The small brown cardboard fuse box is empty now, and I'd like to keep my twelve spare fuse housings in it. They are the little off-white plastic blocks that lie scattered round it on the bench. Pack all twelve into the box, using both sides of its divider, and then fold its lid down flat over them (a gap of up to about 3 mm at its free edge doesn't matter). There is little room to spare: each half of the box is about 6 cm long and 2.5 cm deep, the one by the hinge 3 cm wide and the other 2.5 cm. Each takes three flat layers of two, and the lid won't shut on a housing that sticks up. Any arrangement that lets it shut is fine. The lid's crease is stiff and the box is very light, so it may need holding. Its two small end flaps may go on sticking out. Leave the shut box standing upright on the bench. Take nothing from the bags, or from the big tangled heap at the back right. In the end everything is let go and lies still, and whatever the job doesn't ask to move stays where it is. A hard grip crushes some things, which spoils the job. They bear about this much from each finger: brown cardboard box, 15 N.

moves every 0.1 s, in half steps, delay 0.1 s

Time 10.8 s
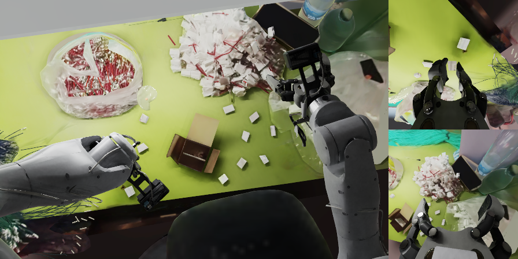C581 R556774336474559576595501532121e589768218 L458811279500600498428499431018e410691253

L629480531502470498490
L627484528500468498490
L625488530500470498490
L623492530500470500490
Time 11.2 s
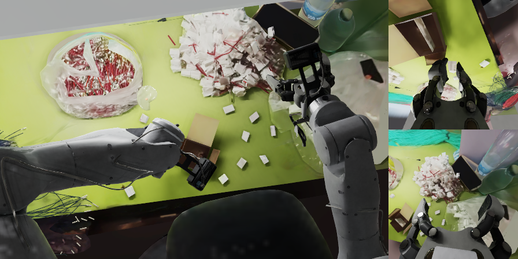C581 R556774336474559576595501532121e589768218 L486807286500600499450499414018e427695265

L602500522500474500490
L584508518500480498490e559542513
L547518510500488500490e534540503
L528522500
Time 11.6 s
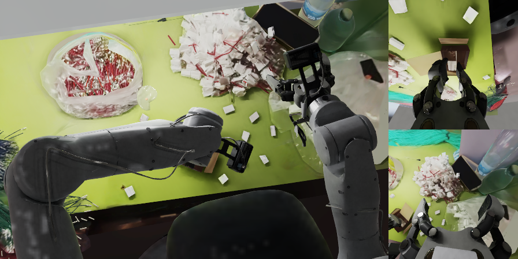C581 R556774336474559576595501532121e589768218 L504807290500600499465499406018e441700269

L510514500
L504504501
hold
hold
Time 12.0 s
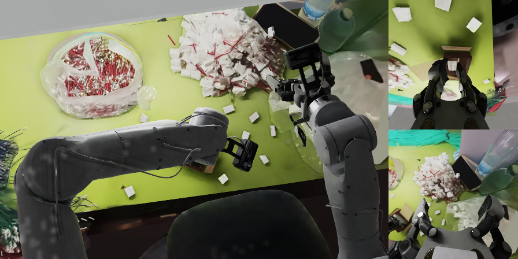C581 R556774336474559576595501532121e589768218 L506809291500600499466499406018e443703269

hold
L502500498
L504502499
L504502499
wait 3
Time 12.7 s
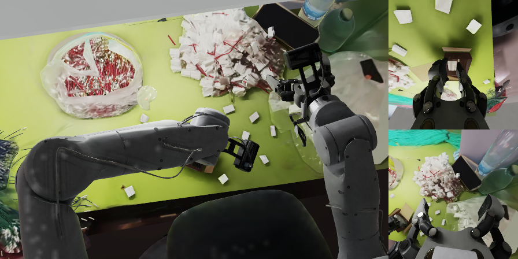C581 R556774336474559576595501532121e589768218 L507810290500600499466499406018e444704269

L500500500500500500531
L500500500500500500531
L500500500500500500525
L500500500500500500507
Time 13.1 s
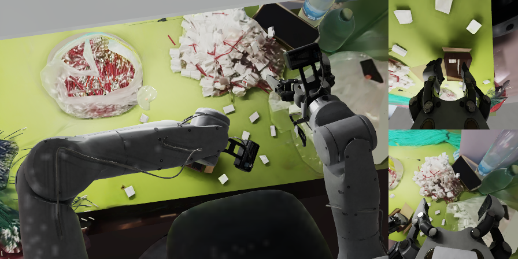C581 R556774336474559576595501532121e589768218 L507810290501600499466499406043e443704269

hold
hold
L485492494500506500493
L470486485500512500493
L432488467500528500488
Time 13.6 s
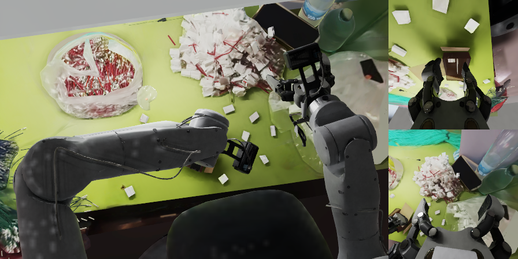C581 R556774336474559576595501532121e589768218 L505809289501600499463499407043e441703269

L402494452500542500492
L384500441500548502495
L384500439500548500500e398478451
L386502439498548500500e403478446
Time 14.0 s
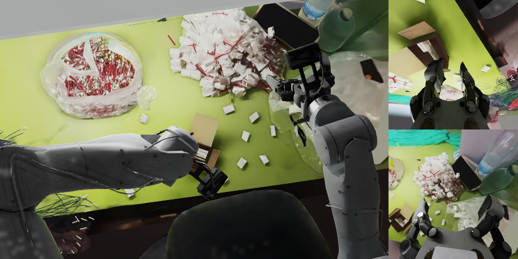C581 R556774336474559576595501532121e589768218 L487808280501600500437500423034e426697264

L388504440498546502500
L405506450498538502500
L422508457498530502500
L450510474500518500500e491464491
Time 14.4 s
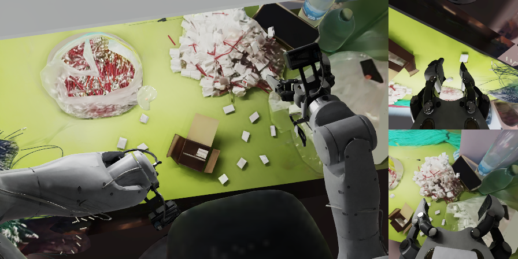C581 R556774336474559576595501532121e589768218 L467810270500600499416500446033e411693255

L470512483500508500500e509470508
L485504495
L494500497
hold
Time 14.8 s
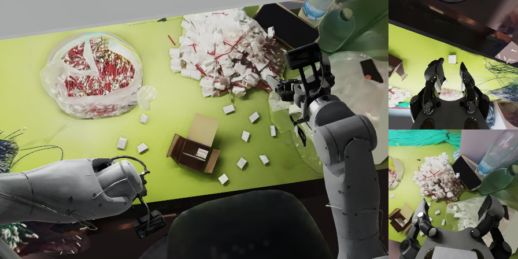C581 R556774336474559576595501532121e589768218 L461811267500600499413500452033e410689254

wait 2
L500514498500502500500
L502530498500504500500
L501532496
L499526496e518508515
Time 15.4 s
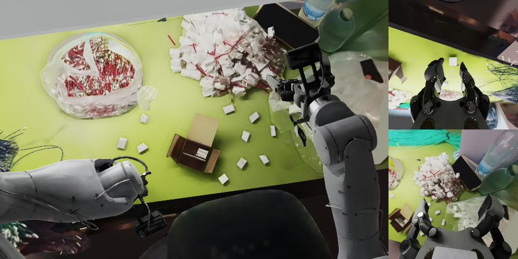C581 R556774336474559576595501532121e589768218 L462815267500600500412500453033e412690255

L498514498498500500467e516498513
L496506499498500502467
L497500504500500502480
L500500502500500500483
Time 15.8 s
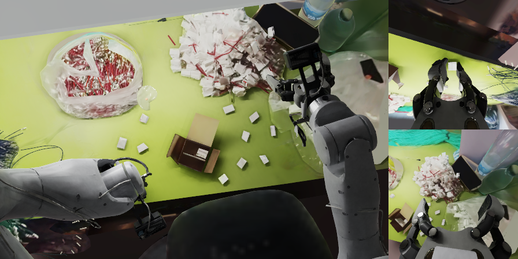C581 R556774336474559576595501532121e589768218 L462817266500600499411499454018e414691257

L500500502500500500483
L498500502502500500483
L505484507502496500490
L515470510500490500490
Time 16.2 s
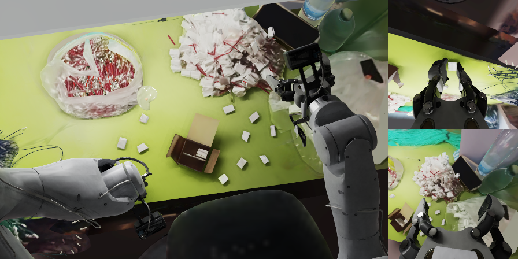C581 R556774336474559576595501532121e589768218 L461817266500600499412499453018e414691257

L553462535500472500490
L584460556500456498490
L609466568503452496490
L610474570502448498490e574516544
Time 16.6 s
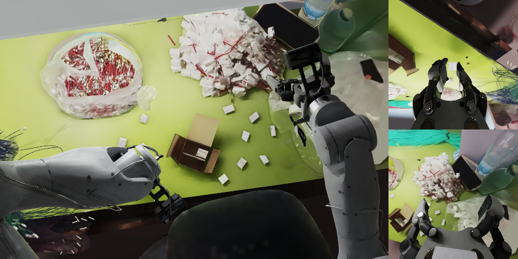C581 R556774336474559576595501532121e589768218 L472810274500600498426499433018e419691260

L613482567502448498490e580520541
L607486568502450500490
L591498553500460498490
L574506546500468498490
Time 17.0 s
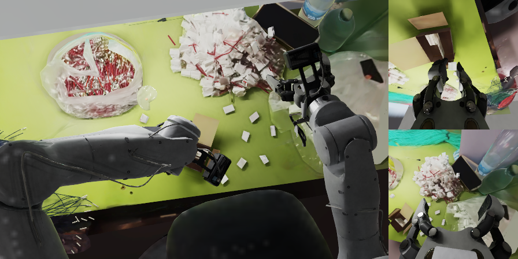C581 R556774336474559576595501532121e589768218 L493806288500600499455499411018e433695267

L541516525500480500490
L523520510500492498490
L508516499e502522498
L502508498e498514498
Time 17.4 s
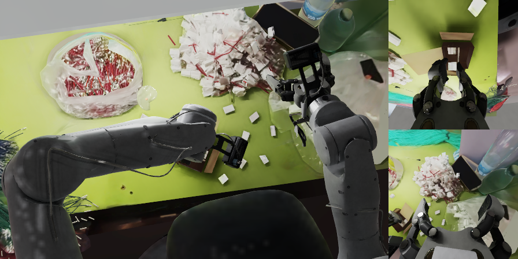C581 R556774336474559576595501532121e589768218 L500809292501600499466500406018e440699269

hold
hold
L500498500500500500531
L500498500500500500531
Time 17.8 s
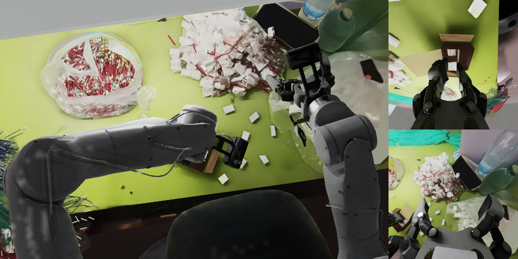C581 R556774336474559576595501532121e589768218 L500810292501600499466500406020e440701269

L500498500500500500525
L500500500500500500507
hold
hold
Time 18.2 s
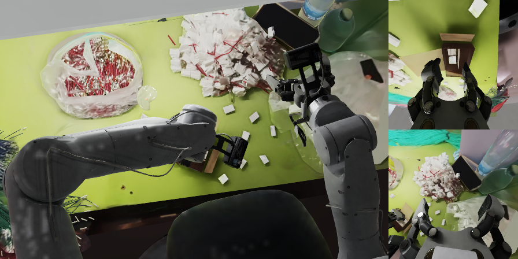C581 R556774336474559576595501532121e589768218 L500810292501600499466500406047e439700269

L498482502500494500492
L493466505498490498492
L470466524498458488486
L448476536497428479490
L431490542500414476494
